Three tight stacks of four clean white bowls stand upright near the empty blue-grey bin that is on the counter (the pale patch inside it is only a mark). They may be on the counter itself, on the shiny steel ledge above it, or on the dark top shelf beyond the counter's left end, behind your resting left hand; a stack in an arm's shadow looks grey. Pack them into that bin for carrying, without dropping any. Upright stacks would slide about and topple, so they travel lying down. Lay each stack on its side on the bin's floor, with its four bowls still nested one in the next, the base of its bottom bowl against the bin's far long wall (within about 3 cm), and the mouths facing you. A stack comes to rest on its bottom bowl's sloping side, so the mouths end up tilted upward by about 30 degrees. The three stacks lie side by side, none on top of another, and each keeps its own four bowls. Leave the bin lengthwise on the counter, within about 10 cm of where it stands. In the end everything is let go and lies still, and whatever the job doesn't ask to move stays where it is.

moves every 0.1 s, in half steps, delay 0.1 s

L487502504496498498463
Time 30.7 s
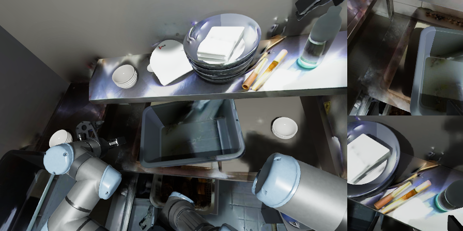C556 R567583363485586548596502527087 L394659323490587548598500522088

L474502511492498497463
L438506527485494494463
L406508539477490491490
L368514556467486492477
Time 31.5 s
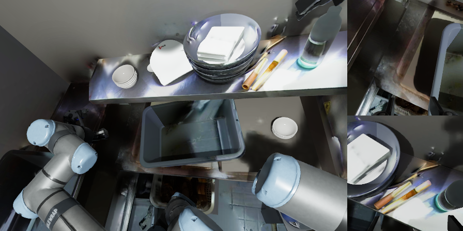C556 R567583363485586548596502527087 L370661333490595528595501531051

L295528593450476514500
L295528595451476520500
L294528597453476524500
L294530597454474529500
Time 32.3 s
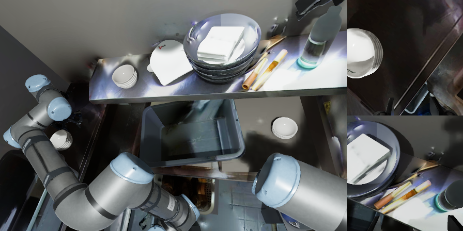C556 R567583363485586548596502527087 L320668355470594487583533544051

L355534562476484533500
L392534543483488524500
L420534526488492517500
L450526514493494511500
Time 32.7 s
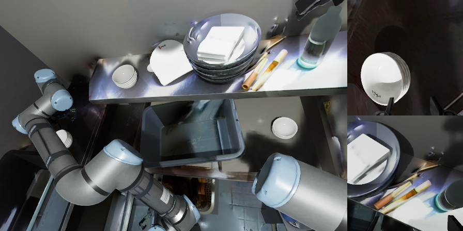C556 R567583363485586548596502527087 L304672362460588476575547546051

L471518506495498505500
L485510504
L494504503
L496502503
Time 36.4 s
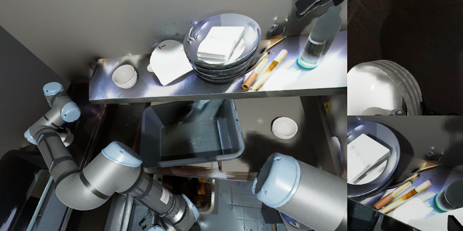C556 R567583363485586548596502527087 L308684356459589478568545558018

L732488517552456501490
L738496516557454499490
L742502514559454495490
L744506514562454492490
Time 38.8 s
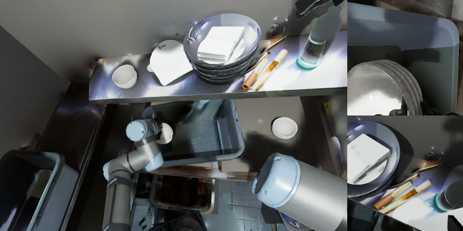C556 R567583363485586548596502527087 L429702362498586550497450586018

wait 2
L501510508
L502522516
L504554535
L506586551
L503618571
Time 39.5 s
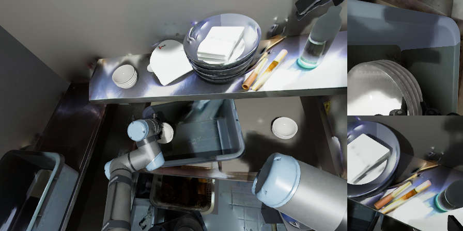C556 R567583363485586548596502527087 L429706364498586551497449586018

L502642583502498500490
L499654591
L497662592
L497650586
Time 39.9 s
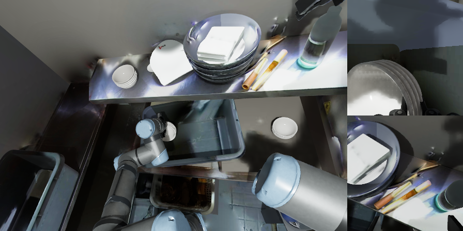C556 R567583363485586548596502527087 L430723375498586551497449586018

L496636578
L496608564
L498584552
L497562538
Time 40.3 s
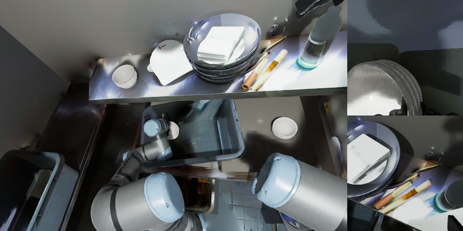C556 R567583363485586548596502527087 L429738383498586551497449586018

L499546528
L498530520
L498520514
L497512508500500502523
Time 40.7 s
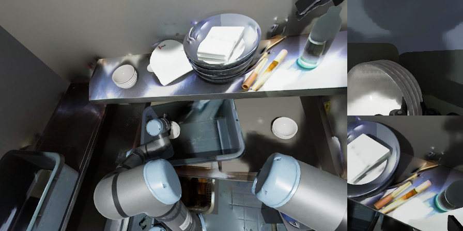C556 R567583363485586548596502527087 L429743386498586551497449586018

L498508504500500502523
L498508498498500502523
L499508494498500500523
L499508494498500500516
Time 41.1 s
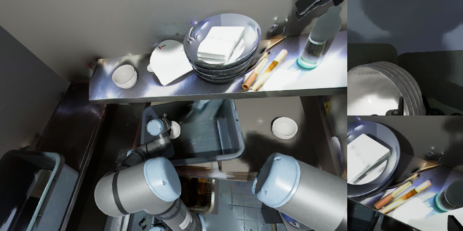C556 R567583363485586548596502527087 L429744387497586552497448586039

L501506494
L500506496
L498504498
hold
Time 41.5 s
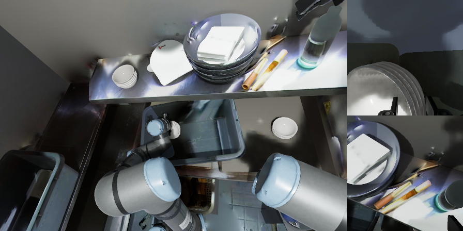C556 R567583363485586548596502527087 L429745386497586551497449586042

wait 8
L501486492
L502474486
L502448470
L503422456
L492388438498504502510
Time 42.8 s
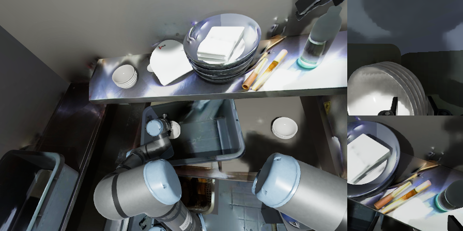C556 R567583363485586548596502527087 L429742385497586551497449586042

L481362423494506503510
L459342410487514506510
L441328404481522508510
L426320402479528507500
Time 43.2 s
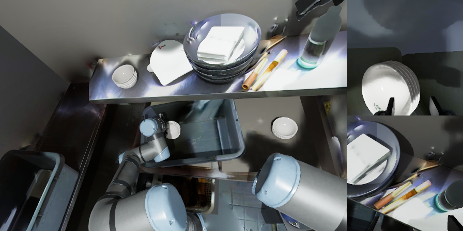C556 R567583363485586548596502527087 L426725375498588547501453588052

L415314403477532507500
L410310410477534505500
L409304420477536503500
L411298440480538501500
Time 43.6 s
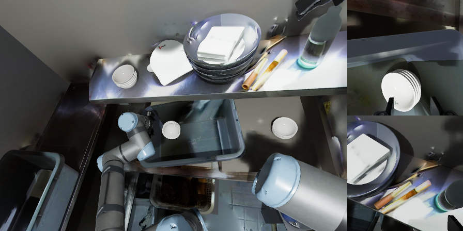C556 R567583363485586548596502527087 L417706365501592539512461591052

L414292459482540500500
L418288480486540496500
L420284496489540495500
L423288521495540491500
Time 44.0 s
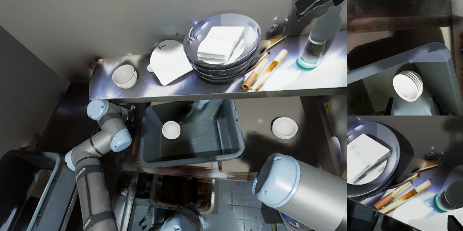C556 R567583363485586548596502527087 L405679360507595530529469590052

L424290541500540488500
L429298566508538485500
L433304586514538484500
L437318597520536484500
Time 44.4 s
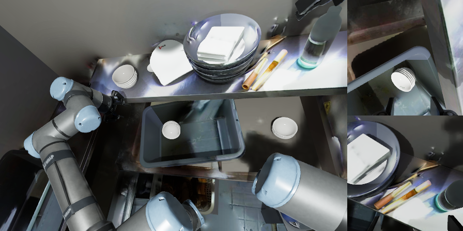C556 R567583363485586548596502527087 L396654366517594529542467584052

L443328604524534487500
L451354599526528489500
L458376592525524491500
L472416575521518493500
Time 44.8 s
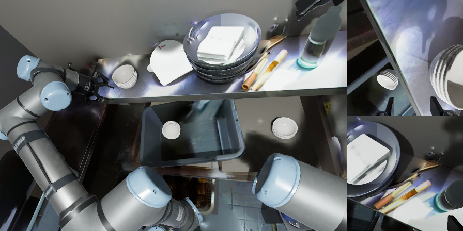C556 R567583363485586548596502527087 L389635378527590535550456575052

L484448561517514494500
L493472541510508497500
L497486526506504499500
L498494514
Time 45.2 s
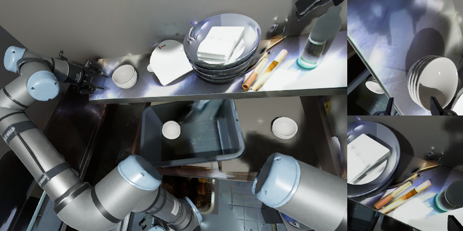C556 R567583363485586548596502527087 L387629385531587539553451569052

L499496508
L500498504
hold
hold
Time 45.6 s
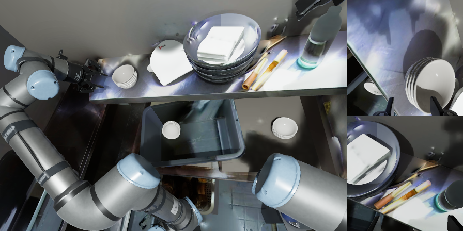C556 R567583363485586548596502527087 L387628386531587539553450568052

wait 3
L510506501
L520514504
L532540514
L543562524
L546582532
L546594538
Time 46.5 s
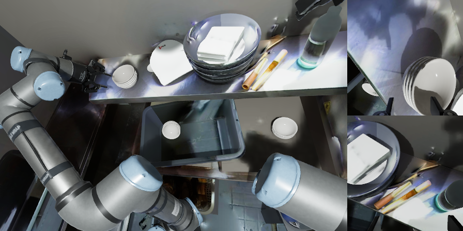C556 R567583363485586548596502527087 L391633388531587539553450568052

L540590537
L532580532
L525564525
L520548519
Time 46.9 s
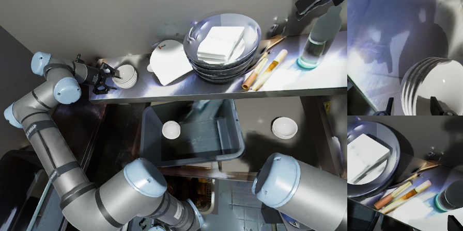C556 R567583363485586548596502527087 L395644393531587539553450568052

L513534512500500500460
L509522507500500500460
L506512503500500500460
L504504500
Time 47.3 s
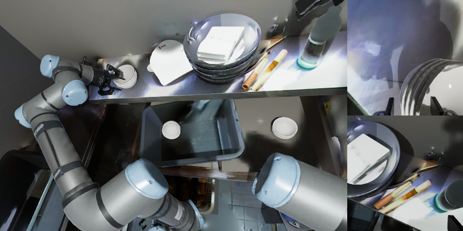C556 R567583363485586548596502527087 L397648394531587539553450568038

L502500500500500500462
L502498498500500500476
L500498498500500500481
L500498498500500500481
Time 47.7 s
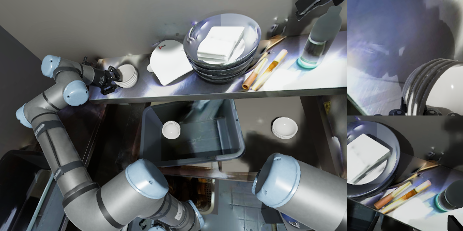C556 R567583363485586548596502527087 L397648395531587539553450568019

L500484498500500500481
L500468498
L491446489500502504490
L482428480501504510490
L461434441501514526490
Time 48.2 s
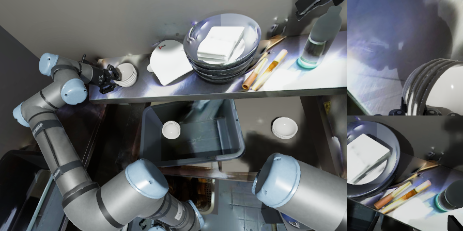C556 R567583363485586548596502527087 L397643394530587539554450568019

L445442406503524543490
L451458373503544557490
L464468352501560569490
L497488350499578570490
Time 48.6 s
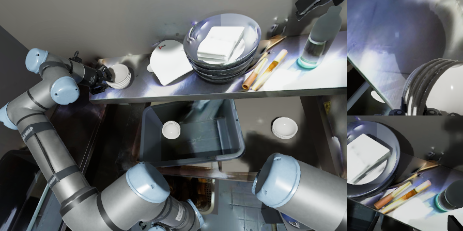C556 R567583363485586548596502527087 L391637382519591537570461560019

L522500356497590570490
L552518373496600566490
L572534388494606562490
L590554406493610558490
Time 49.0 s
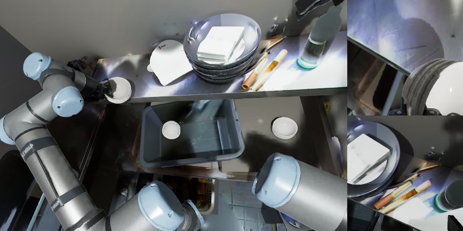C556 R567583363485586548596502527087 L394637367506594532593483533019

L602570422493612556490
L616592442494612552490
L626610457494614550490
L640630475498614548490
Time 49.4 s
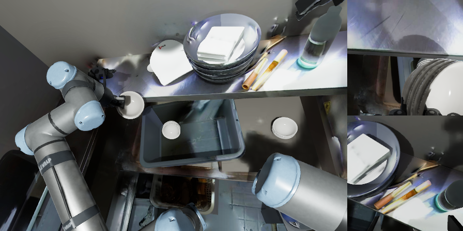C556 R567583363485586548596502527087 L406645358498596529599506488019

L651644489502614547490
L657656502506614545490
L664662508511612544490
L666666513515608542490
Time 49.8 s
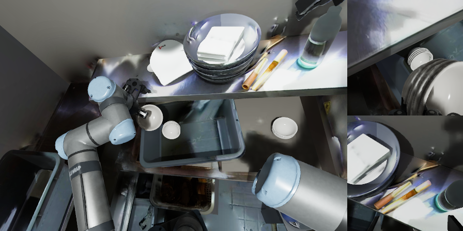C556 R567583363485586548596502527087 L426664356493594532575526440019

L669668515517606540490
L665664517519602539490
L661658520522598537490
L640642524520584533490
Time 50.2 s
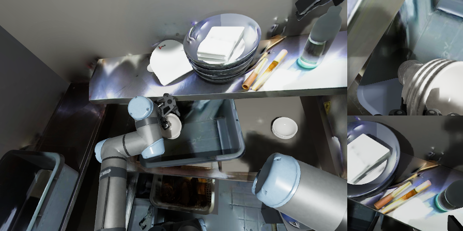C556 R567583363485586548596502527087 L446684359494591542538541417019

L620626525519572529490
L588600523514552520490
L562578522510536513490
L536552517505522509490
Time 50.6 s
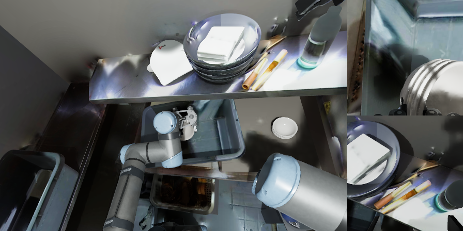C556 R567583363485586548596502527087 L458697361497587549511549413019

L519532510503512504490
L509518507502506502490
L504510502
L502506502
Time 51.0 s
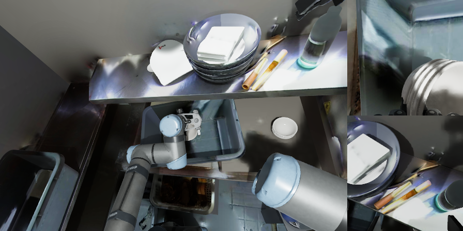C556 R567583363485586548596502527087 L462701363498586551503551414019

hold
hold
hold
hold
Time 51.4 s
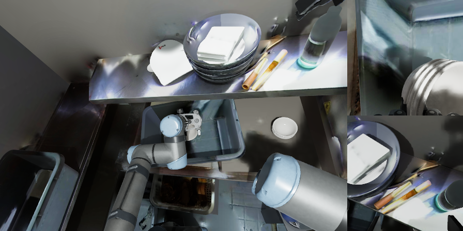C556 R567583363485586548596502527087 L462702363499586551503551414019

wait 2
L500512504
L499526508
L499560524
L499592540
L498622562498498502490
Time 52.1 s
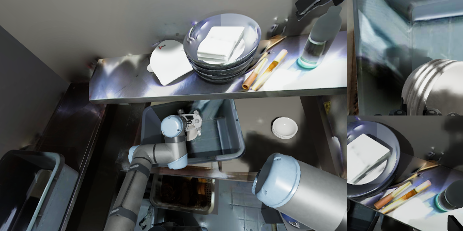C556 R567583363485586548596502527087 L462705364499586551503551414019

L496644580
L496652594
L499654605
L497640600
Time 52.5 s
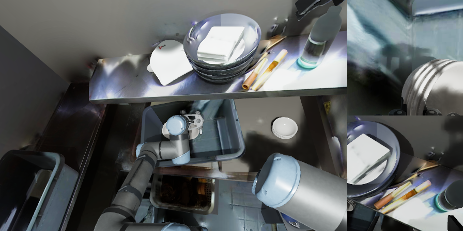C556 R567583363485586548596502527087 L461724375498587550503550413019

L498626595
L499602574
L497582558
L497560542
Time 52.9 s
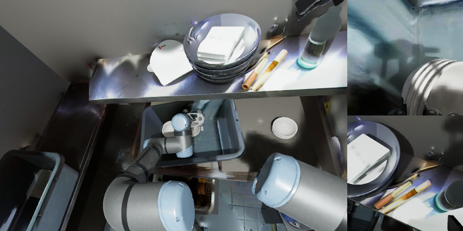C556 R567583363485586548596502527087 L462737384498587550503550413019

L496544530
L498528520
L498518514
L499510508500500500523
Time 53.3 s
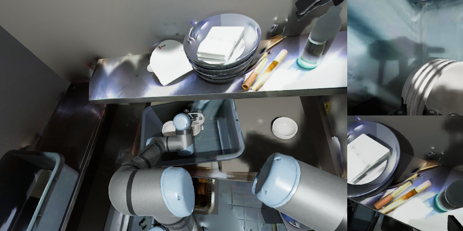C556 R567583363485586548596502527087 L461743388498587550503550413019

L500506504500500500523
L500504500500500500523
L498502498500500500523
L499504496500500500515
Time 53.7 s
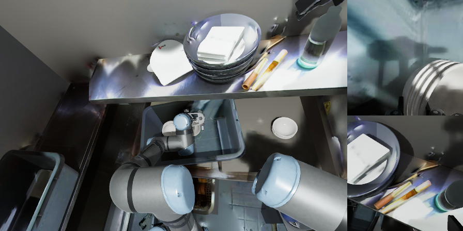C556 R567583363485586548596502527087 L461744389498587550503550414033

L499504496
L498504498
hold
hold
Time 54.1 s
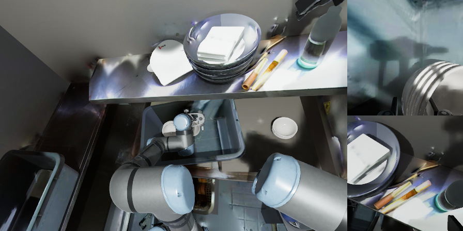C556 R567583363485586548596502527087 L461744388498586550503550414042

hold
R500516496496500498463 L499486490
R499532492494500497463 L500472482
R500574482487502490463 L502440464
R500612472482502486490 L504410450
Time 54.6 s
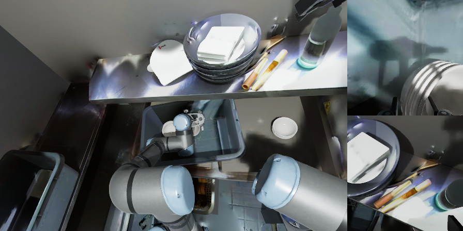C556 R567586362485587547596502527081 L461743387498587550503550413042

R499656462478504479469 L488378432500502502500
R498690453477504473484 L474356418
R499712447480504467500 L435342407498506504500
R499726443482504466500 L402338401497508506500
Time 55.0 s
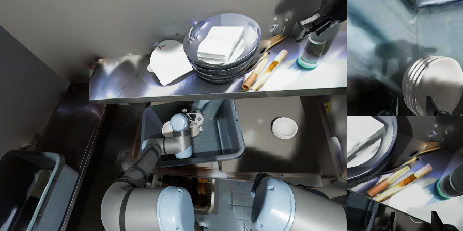C556 R567605358494592538597496525050 L459728379497587550502550413042

R499732441489502462500 L379340404498506504500
R499736441493502463500 L364344408500500500500
R499738441499502462500 L373360422
R499738443503502462500 L385374433502494496500
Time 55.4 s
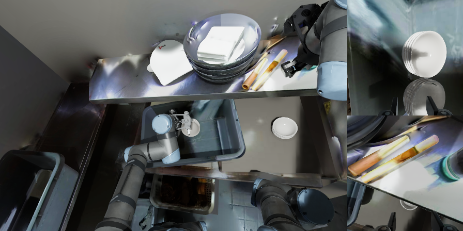C556 R567629352507594534596484525050 L446711369497587549500549413042

R501738448507500463500 L411400451502494496500
R500738450511496463500 L432420465502494498500
R501738458513492461500 L456446478
R501740464513488461500 L473466489
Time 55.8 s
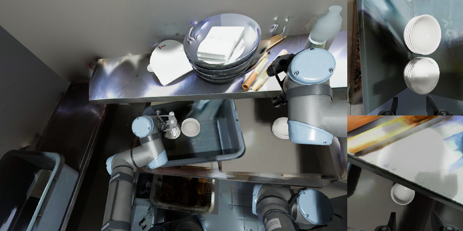C556 R567661345523590536591467525050 L434698362497587549503549413042

R500740472509482463500 L487478494
R499742480505478462500 L494486497
R499742492494478465500 L498490500
R500742502486476466500 L500494500
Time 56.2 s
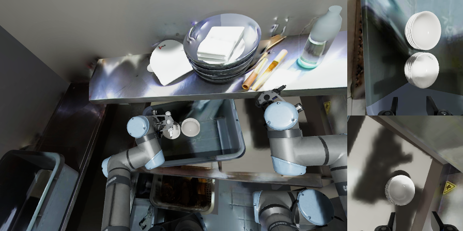C556 R567686343533585541584454529050 L432696362497587549504550413042

R504734517475482473500 L500494500
R507724527468486478500
R510696532468492486500
R512672534469498490500
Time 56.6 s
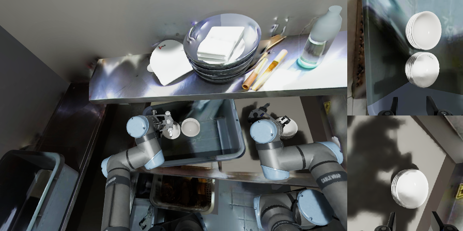C556 R568717345541584536574447541050 L432695362497587550504550413042

R514632530476500495500
R515600524484502498500
R512566516490502499500
R509540509
